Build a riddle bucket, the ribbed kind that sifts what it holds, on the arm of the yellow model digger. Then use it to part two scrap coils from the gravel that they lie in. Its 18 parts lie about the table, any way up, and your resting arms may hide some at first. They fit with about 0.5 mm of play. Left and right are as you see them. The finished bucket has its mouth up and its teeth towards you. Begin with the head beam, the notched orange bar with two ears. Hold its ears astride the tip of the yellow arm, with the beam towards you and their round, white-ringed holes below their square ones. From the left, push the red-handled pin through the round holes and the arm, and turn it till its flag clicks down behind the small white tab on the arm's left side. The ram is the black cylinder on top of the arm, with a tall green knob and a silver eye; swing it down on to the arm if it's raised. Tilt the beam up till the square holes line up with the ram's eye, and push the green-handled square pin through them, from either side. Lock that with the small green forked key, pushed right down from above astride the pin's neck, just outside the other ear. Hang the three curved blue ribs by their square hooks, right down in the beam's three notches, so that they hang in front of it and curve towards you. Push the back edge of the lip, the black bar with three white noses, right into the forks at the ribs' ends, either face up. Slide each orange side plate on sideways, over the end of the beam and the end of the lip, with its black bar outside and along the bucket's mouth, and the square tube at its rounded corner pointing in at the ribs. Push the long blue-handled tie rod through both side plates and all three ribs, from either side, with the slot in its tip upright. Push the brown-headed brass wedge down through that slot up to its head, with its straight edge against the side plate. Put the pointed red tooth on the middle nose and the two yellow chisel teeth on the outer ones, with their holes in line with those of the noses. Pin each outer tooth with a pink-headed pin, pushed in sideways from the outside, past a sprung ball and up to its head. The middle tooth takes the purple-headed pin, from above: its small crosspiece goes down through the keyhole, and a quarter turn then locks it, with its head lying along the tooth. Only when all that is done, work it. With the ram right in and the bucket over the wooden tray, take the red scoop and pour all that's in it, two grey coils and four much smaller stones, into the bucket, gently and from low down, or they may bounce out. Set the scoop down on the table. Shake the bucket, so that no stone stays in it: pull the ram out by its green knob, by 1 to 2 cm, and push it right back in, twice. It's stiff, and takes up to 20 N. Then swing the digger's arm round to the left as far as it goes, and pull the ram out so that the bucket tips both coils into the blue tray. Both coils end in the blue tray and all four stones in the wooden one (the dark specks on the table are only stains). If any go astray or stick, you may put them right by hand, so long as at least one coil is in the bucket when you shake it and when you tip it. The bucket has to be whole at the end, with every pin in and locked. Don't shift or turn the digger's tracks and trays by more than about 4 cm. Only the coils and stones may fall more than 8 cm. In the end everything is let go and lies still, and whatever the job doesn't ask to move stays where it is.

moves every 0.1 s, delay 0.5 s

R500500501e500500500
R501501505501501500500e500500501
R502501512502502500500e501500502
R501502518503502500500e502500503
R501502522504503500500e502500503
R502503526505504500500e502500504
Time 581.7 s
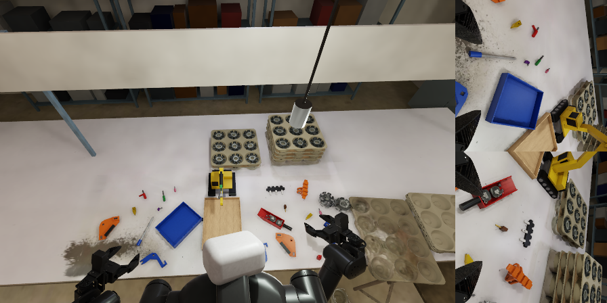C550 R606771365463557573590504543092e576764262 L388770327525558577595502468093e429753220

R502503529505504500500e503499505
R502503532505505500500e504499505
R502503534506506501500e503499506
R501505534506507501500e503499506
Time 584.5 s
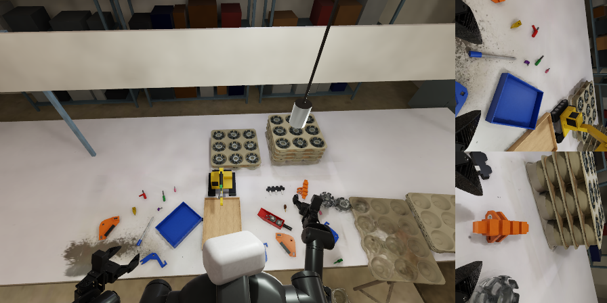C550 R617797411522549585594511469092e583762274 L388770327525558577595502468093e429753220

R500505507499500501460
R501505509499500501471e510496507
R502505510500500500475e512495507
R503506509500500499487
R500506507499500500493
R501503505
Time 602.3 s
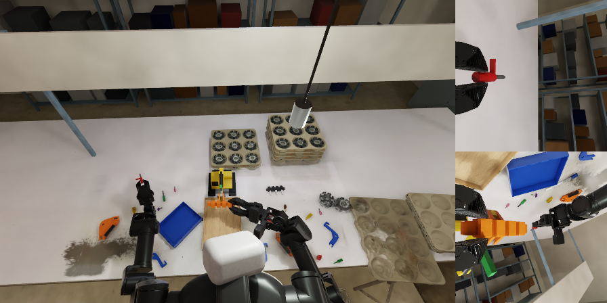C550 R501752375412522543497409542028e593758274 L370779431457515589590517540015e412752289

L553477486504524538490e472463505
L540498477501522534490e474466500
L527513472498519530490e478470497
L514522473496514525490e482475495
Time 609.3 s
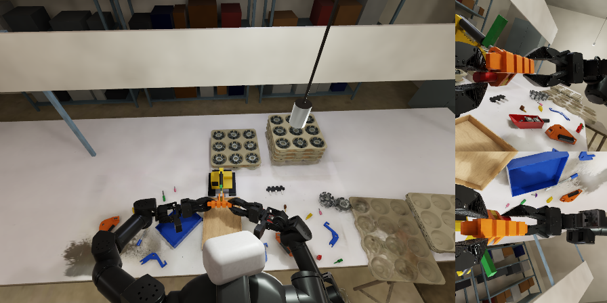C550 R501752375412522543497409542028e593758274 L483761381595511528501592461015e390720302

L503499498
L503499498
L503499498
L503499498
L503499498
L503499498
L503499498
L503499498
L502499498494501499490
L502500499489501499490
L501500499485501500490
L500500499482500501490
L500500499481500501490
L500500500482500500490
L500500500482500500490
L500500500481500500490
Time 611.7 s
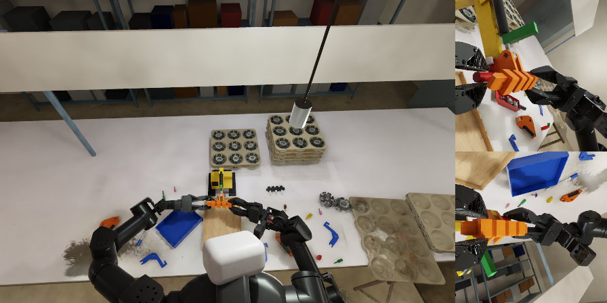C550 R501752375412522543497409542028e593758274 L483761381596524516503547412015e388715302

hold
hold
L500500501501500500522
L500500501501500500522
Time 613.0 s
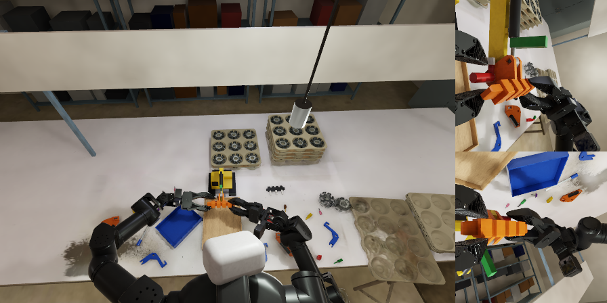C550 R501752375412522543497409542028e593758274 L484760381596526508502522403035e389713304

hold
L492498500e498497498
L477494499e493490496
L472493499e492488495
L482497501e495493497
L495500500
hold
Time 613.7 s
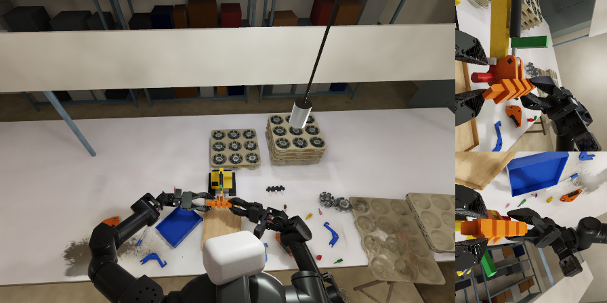C550 R501752375412522543497409542028e593758274 L483761381596527508502522403035e388713304

hold
hold
hold
hold
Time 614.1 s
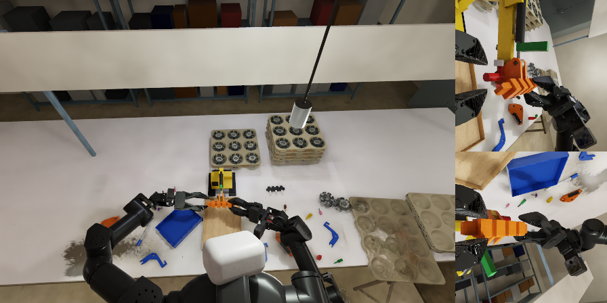C550 R501752375412522543497409542028e593758274 L476759380596527509502522403035e386710302

hold
L501499502499499499500e501501500
L500498510498496498500e501501500
L499496521498491497500e501501500
L496495531497486496500e500500500
L493495539496482495500e500500500
L488497545494478494500e500501500
L483500549493476494500e500501500
L476505551491474495500e500502500
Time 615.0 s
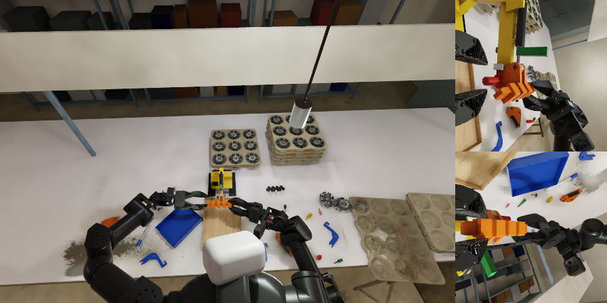C550 R501752375412522543497409542028e593758274 L475758383596525512507521402035e386710302

L468510552490471495500e500502500
L461515549490470496500e500501500
L455524543488470497500e501502500
L450532536486469498500e501502500
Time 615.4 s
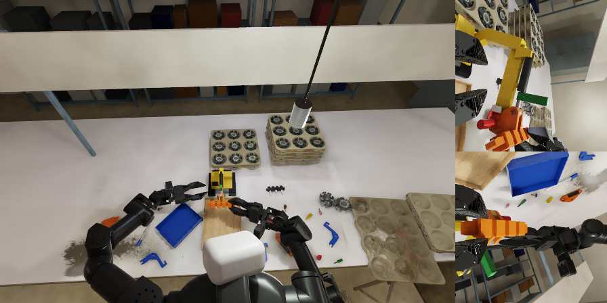C550 R501752375412522543497409542028e593758274 L471756401591519538536513408035e386710302

L447537527485469500500e501502500
L447541516484471501500e501502500
L449544505483473501500e501502500
L450545496482474502500e501502500
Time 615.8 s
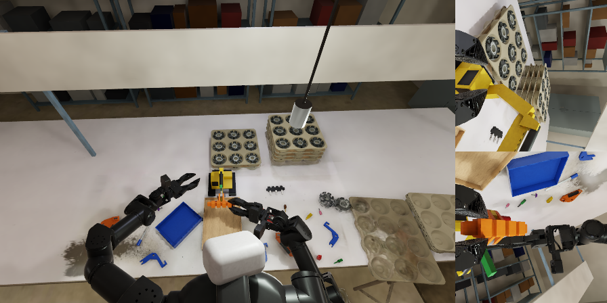C550 R501752375412522543497409542028e593758274 L455761422568521570572497431035e386711302

L454544487482476504500e501501500
L460541480483479504500e501501500
L466538474484482504500e501501500
L470535470484484505500e500502500
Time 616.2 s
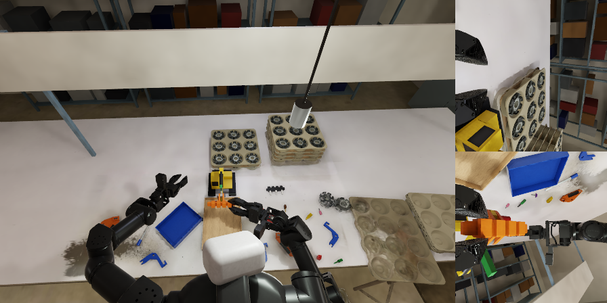C550 R501752375412522543497409542028e593758274 L432777431532538587595486471035e387711303

L475530469485487505500e500502500
L482523473487490504500e501501500
L487516478490492503500e501501500
L491511483493494502500e500501500
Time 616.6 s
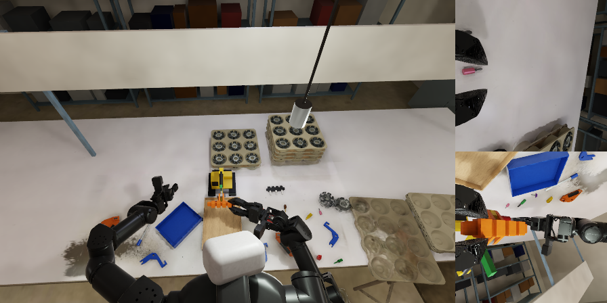C550 R501752375412522543497409542028e593758274 L412794425501560580599488509035e387712303

L495506490496497501500e500500500
L499503496e500500500
L499501498
hold
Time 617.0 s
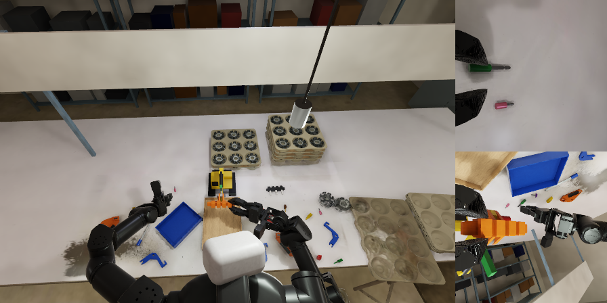C550 R501752375412522543497409542028e593758274 L402806413483575564596497529035e387712303

hold
hold
L499501500502500502500e500500500
L499501502507500504500e500502499
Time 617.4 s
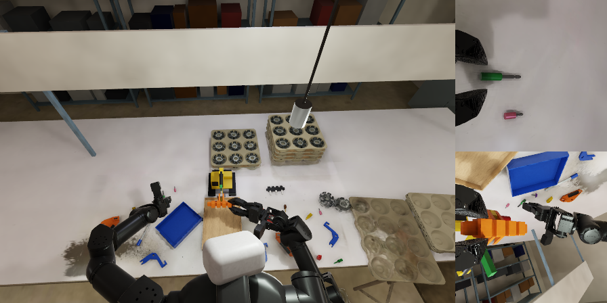C550 R501752375412522543497409542028e593758274 L401808410480578560595500532035e387713303

L500502502509500504500e500502498
L502504499504501502500e500501499
L501502498
L502498501
L501498501
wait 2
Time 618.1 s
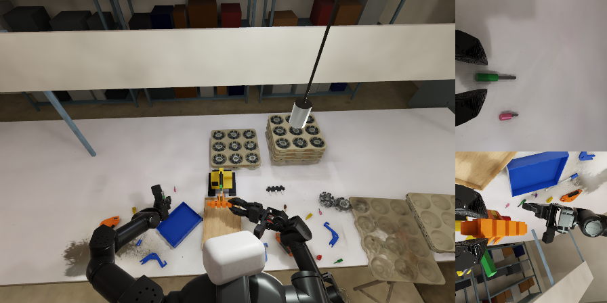C550 R501752375412522543497409542028e593758274 L400808410476571566594501533035e387713302

hold
hold
hold
hold
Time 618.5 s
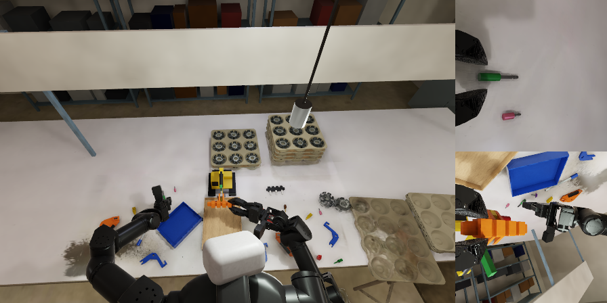C550 R501752375412522543497409542028e593758274 L401808410476571566595502532035e387713302

L499504505500500499495
L497508509500500499495
L497509508
L498510506
L499511507
L499509505
L499507503
L499507502
L500506501
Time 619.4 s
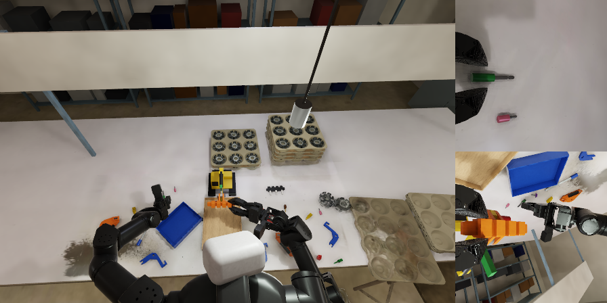C550 R501752375412522543497409542028e593758274 L399810413477571566595501532032e389714304

L501504499
L501503498499500500470
L501503498499500500470
L501502499500500500478
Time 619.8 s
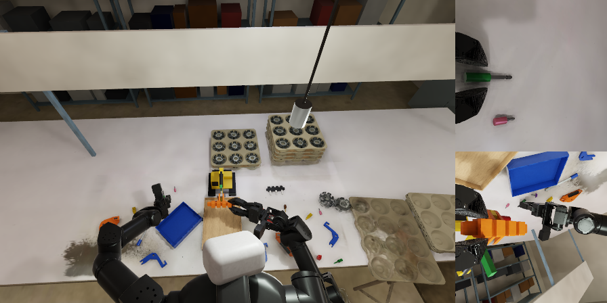C550 R501752375412522543497409542028e593758274 L398812416477571566595501532031e391716306

L501502499500500500488
L501502499500500500488
L501502499500500500488
L501496499
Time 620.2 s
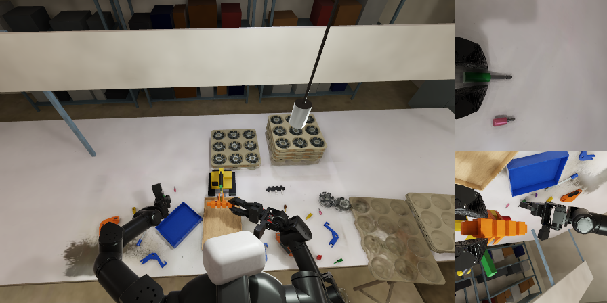C550 R501752375412522543497409542028e593758274 L398813416477571566595501532018e392716306

L501490499
L499486500
L499485501
L500484501
L501484501
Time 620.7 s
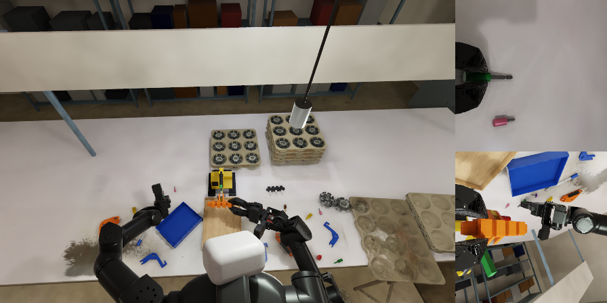C550 R501752375412522543497409542028e593758274 L399813416477571566595501532014e392716306

L501489501
L500496501
hold
hold
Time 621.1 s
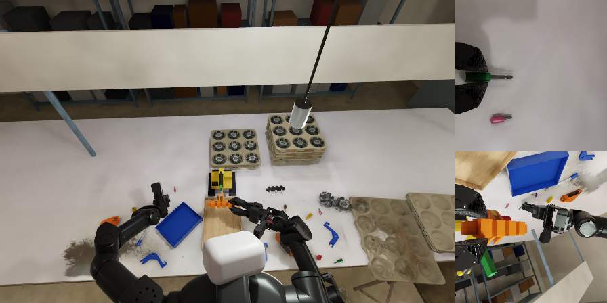C550 R501752375412522543497409542028e593758274 L398808415477571566595501532014e390714305

hold
L502499502e500499500
L506496506501502498490e500499501
L513491512503506496490e500498501
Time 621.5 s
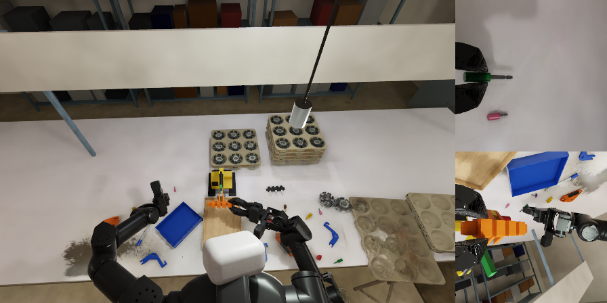C550 R501752375412522543497409542028e593758274 L399805416477571566595501532014e389712305

L517486517505509496490e500497501
L521482520507511495490e500496502
L527479521507513494490e500495503
L530476521508515494490e501495503
L535472520508518493490e501494503
L539470517508520492490e501494504
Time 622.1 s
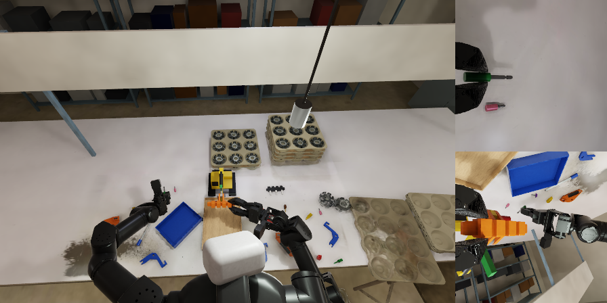C550 R501752375412522543497409542028e593758274 L403803419484570569596497526014e389711305

L540467513508521493490e501493504
L541465507508522493490e501493504
L542465501507523493490e501492504
L539466495506523493490e501492504
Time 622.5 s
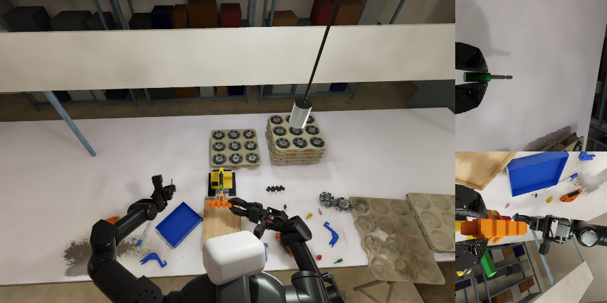C550 R501752375412522543497409542028e593758274 L415794427505563578599486505014e389710306

L537467489505523494490e501492504
L533469483505523495490e501492503
L530470479504523495490e501493503
L525472476503522496490e501493503
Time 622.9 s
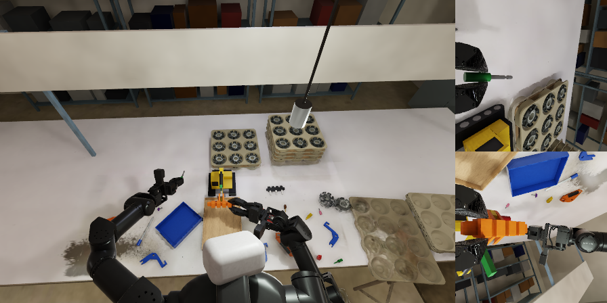C550 R501752375412522543497409542028e593758274 L432780432537551577593476471014e389707307

L521474475502521496490e501493503
L517475474501520497490e502493503
L512480474501518498490e501494503
L509481477501515498490e501494502
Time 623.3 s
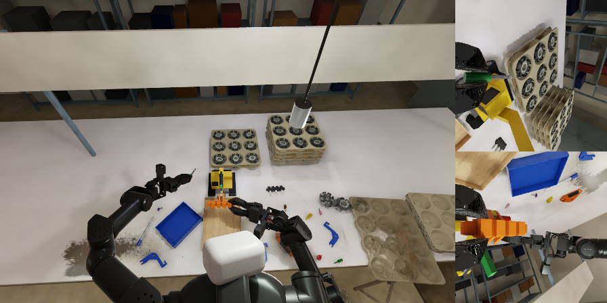C550 R501752375412522543497409542028e593758274 L448767426566541563575471440014e389704308

L506485479500513498490e501495502
L504490482500511499490e501497502
L502494487500507500490e501498501
L502496493500504500490e500498500
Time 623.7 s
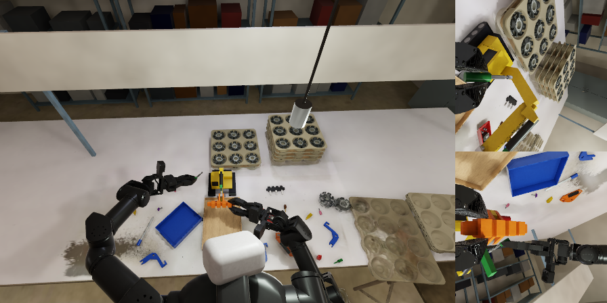C550 R501752375412522543497409542028e593758274 L456757414584536540551469420014e389701309

L501497497e500499501
hold
hold
hold
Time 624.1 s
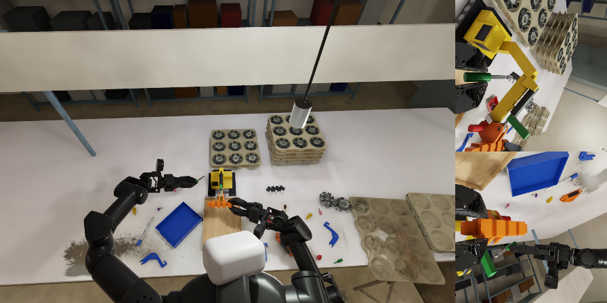C550 R501752375412522543497409542028e593758274 L459752406591534525536468412014e390699310

hold
L508502493498505502490e504499505
L523505476495516507490e513494514
L536504460492527513490e524487525
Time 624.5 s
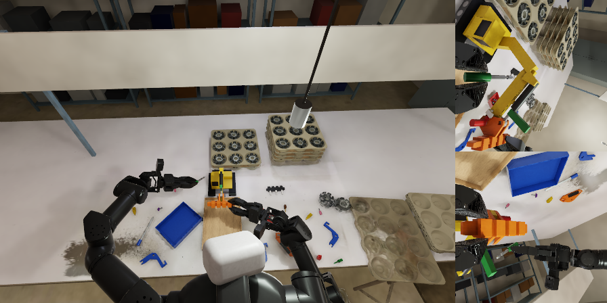C550 R501752375412522543497409542028e593758274 L459750405592533522533469411014e390699310

L535500455490530518490e532482529
L523496463490525518490e531482526
L513492480494515512490e523487517
L506494494498506505490e511494507
L501498500
hold
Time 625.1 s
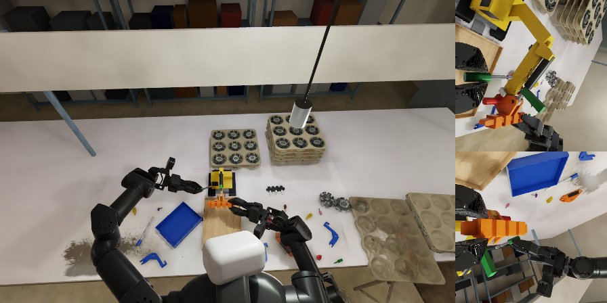C550 R501752375412522543497409542028e593758274 L468754393588547494514462408014e395696316

hold
hold
hold
L502500499
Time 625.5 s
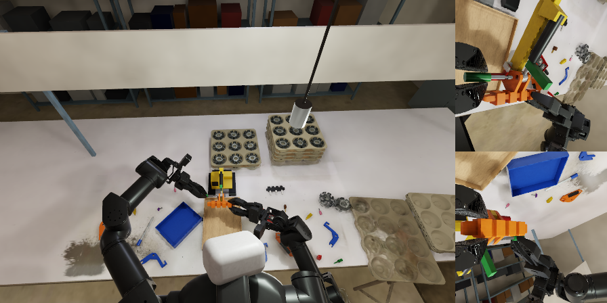C550 R501752375412522543497409542028e593758274 L473752385577558473502456410014e403691322

L504500499
L505501499
L505500499
L505500499
L505500499
L505500499
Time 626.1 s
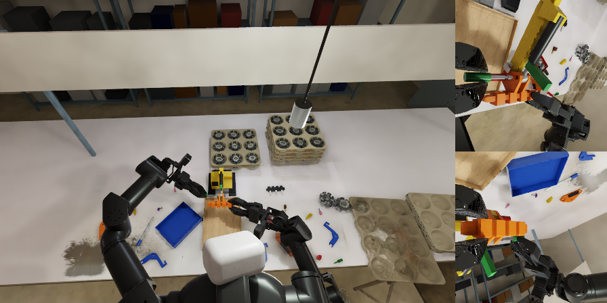C550 R501752375412522543497409542028e593758274 L473752385577558474502456410014e403691323

L505500499
L504500500
L504500499
L504500500
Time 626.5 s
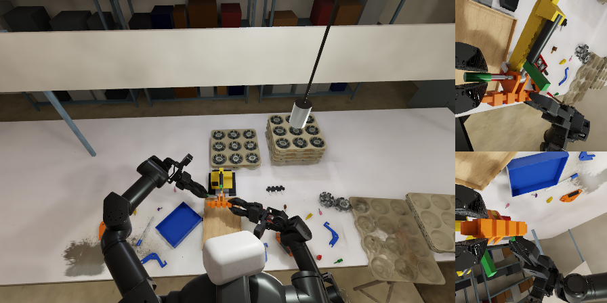C550 R501752375412522543497409542028e593758274 L474752385577558474502456410014e404691323

L504500500
L505500500
L503500500
hold
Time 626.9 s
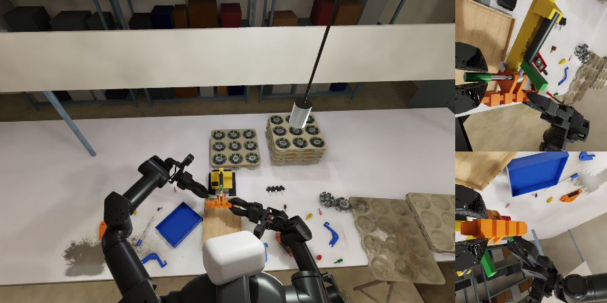C550 R501752375412522543497409542028e593758274 L476752385577558474502456410014e404691323

hold
hold
hold
L504500499
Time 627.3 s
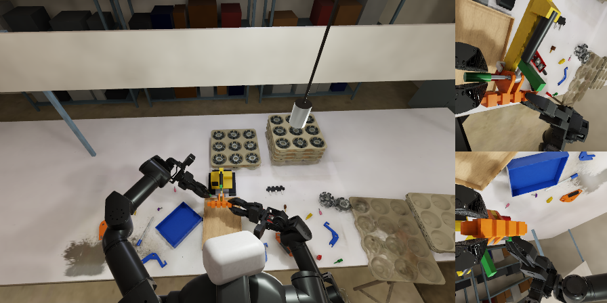C550 R501752375412522543497409542028e593758274 L477752385577558473502456410014e405691324

L507499498
L508499498
L507499498
L508499499
L508499499
L508499499
L506499498
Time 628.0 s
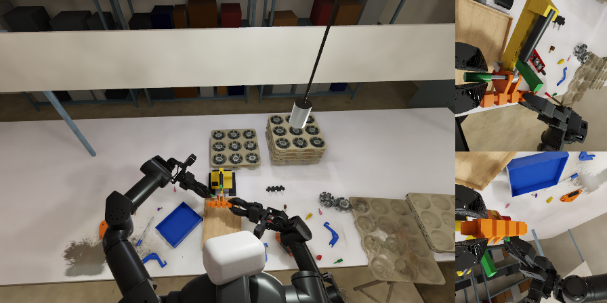C550 R501752375412522543497409542028e593758274 L479752385577558474502456410014e405691324

L506499498
L505499499
L506499499
L506499499
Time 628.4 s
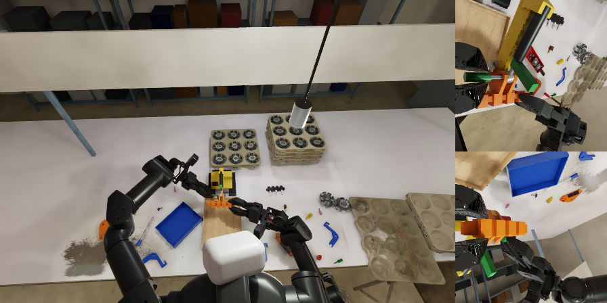C550 R501752375412523543497409542028e593758274 L481752385577558474502456410014e406691324

L505499498
L505499498
L505499498
L505499499
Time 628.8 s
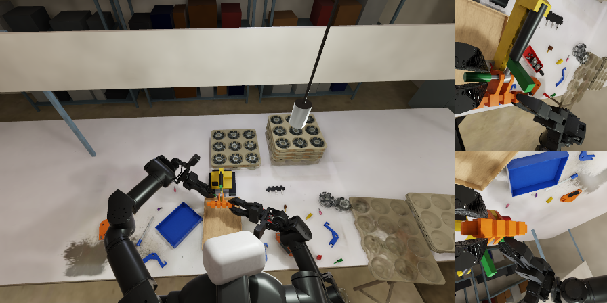C550 R501752375412523543497409542028e593758274 L483752385577558474503456410014e407691325

L505499499
L506499498
L506499498
L504499498
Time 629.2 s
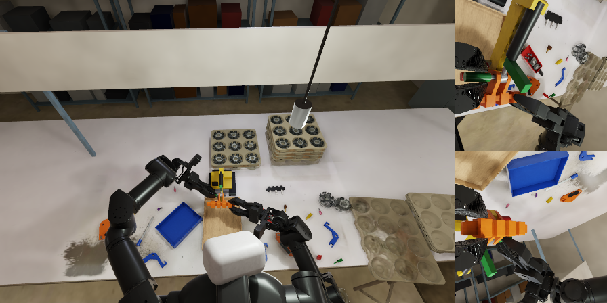C550 R501752375412523543497409542028e593758274 L485752385577558474503456410014e407691325

L503499498
L503499498
L503499498
L503499498
